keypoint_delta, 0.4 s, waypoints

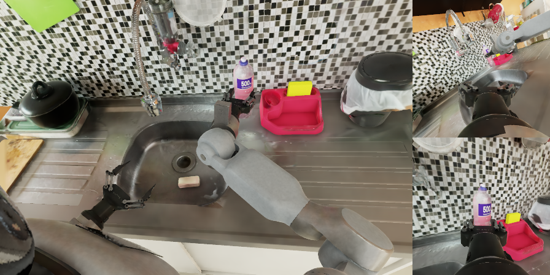R 54 565 649, 35 18 92, 93 2 -36, 59. L -271 611 378, 57 12 82, 70 45 -55, 102. Camera 704, -10 78 62, 99 13 0

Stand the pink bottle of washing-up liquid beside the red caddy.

R498521501539502486462499515 L500499500497500502503504498
